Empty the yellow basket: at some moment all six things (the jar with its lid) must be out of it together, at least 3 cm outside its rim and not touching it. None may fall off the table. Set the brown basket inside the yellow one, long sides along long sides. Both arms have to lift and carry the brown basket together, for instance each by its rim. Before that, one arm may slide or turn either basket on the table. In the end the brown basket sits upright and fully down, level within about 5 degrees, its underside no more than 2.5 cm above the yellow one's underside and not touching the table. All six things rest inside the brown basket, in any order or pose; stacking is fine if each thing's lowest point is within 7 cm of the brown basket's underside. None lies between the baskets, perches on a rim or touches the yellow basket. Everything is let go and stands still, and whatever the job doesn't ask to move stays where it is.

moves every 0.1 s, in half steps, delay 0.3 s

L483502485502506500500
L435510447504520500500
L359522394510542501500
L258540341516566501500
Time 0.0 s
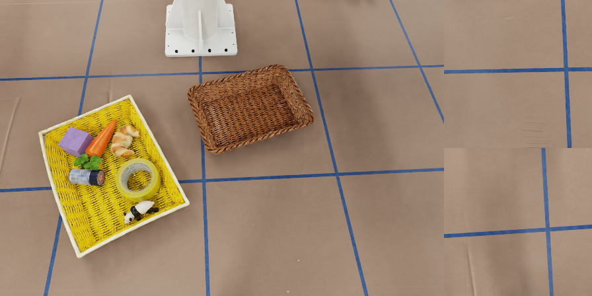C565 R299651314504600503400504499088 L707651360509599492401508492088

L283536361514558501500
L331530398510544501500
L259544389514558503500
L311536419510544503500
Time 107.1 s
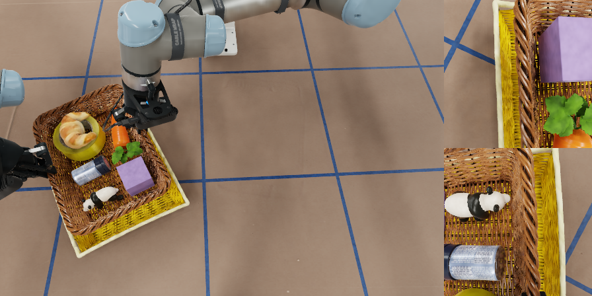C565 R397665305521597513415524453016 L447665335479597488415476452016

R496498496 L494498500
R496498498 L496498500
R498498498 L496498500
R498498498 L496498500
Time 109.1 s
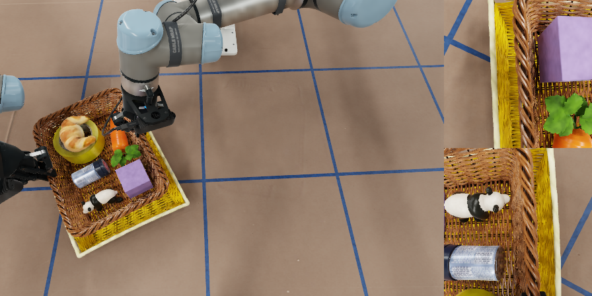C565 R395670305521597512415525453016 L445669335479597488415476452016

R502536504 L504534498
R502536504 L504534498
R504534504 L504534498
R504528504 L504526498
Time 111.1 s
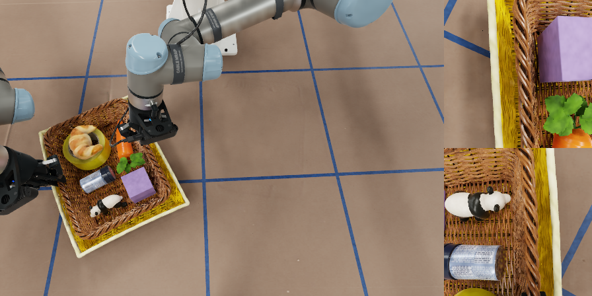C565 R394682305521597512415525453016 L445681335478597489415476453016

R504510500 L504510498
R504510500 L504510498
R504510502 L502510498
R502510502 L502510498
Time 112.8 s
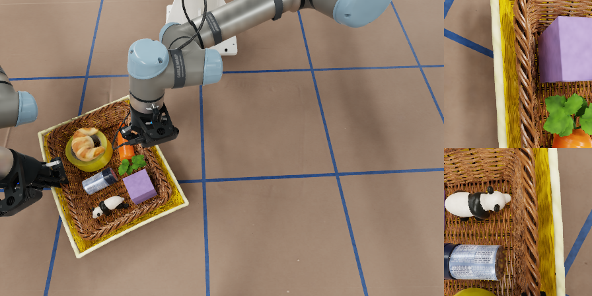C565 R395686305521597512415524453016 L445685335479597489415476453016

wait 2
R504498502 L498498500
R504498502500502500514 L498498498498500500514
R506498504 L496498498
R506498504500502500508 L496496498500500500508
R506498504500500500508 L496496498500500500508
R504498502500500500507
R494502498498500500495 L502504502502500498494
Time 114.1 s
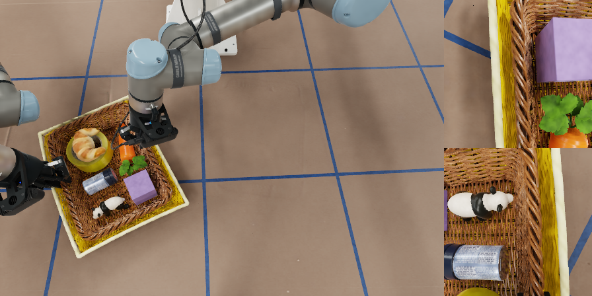C565 R396686305521597512415524453024 L445685334479597488415476453024

R481438491500500500536 L520438507500502500537
R471414486500500500536 L531414510500500500537
R452384475500500500536 L549386523500500500537
R434364465500502500536 L568366533500500500536
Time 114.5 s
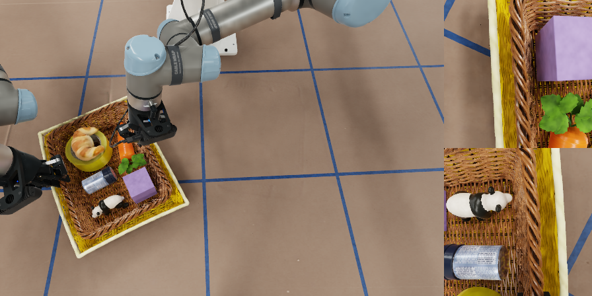C565 R396683305521597512415524453024 L445682335479597488415476453024

R421350459500502500528 L579352541500500500521
R413344456500502500513 L589346546500500500505
R432378465 L572382537
R442394470 L564400532
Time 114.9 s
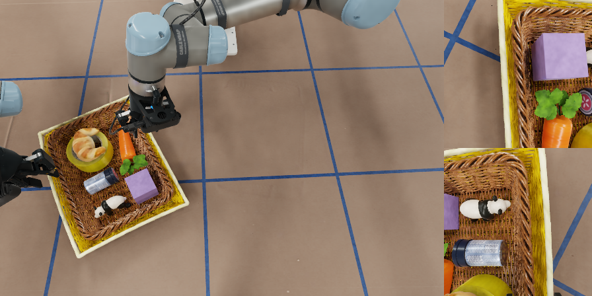C565 R391671303521597512415524453053 L449669337479597488415476453058

R452410473 L554416528
R463434479 L541440519
R475456486 L529460512
R485474491 L520478507
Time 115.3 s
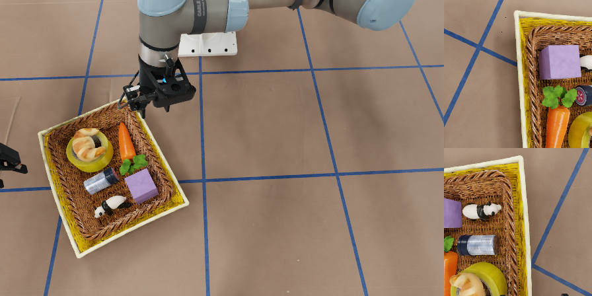C565 R382655298521597512415524454060 L457654342479597488415475453060

R492486495 L514490503
R496492498 L508496501
R496494498 L506500498
R498496498 L502504498
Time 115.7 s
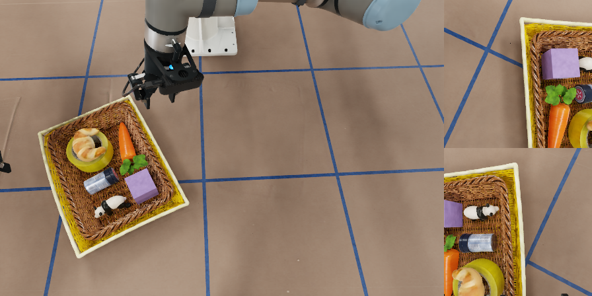C565 R379649296521597512415525454060 L461648344479597488415475453060

R498496498 L502504498
R498496498 L502506498
R498496498 L502506498
R498496498 L502506498
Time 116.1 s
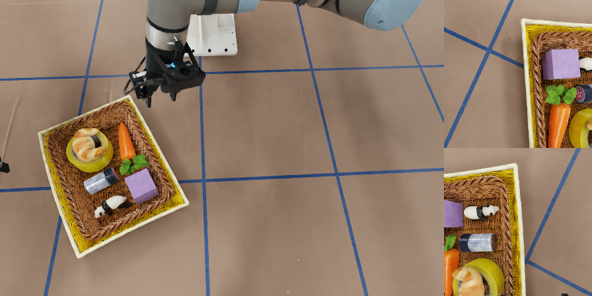C565 R379649296521597512415525454060 L461647344479597488415476453060

R498498500 L502506498
R498498500 L500506498
L500504498
L500504498
L500504498
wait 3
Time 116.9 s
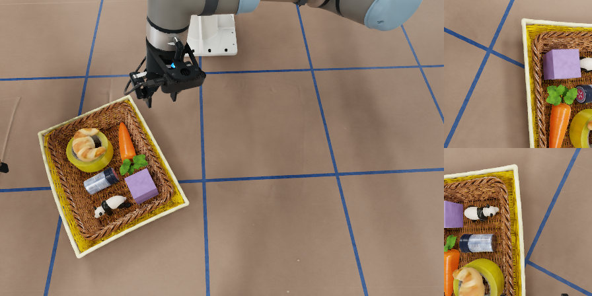C565 R379648296521597512415524454060 L462647344479597488415476453060

hold
hold
hold
hold
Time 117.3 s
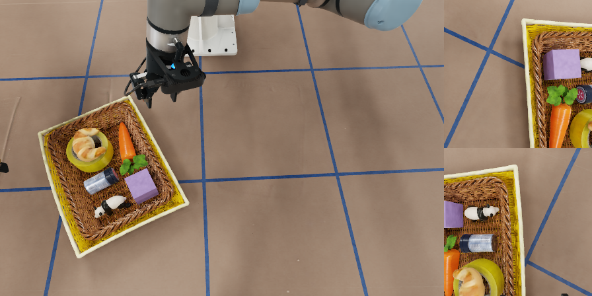C565 R379648296521597512415524454060 L462647344479597488415476453060

hold
hold
hold
hold
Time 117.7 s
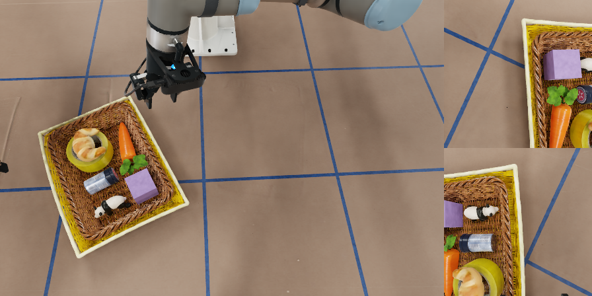C565 R379648296521597512415524454060 L462647344479597488415476453060

done
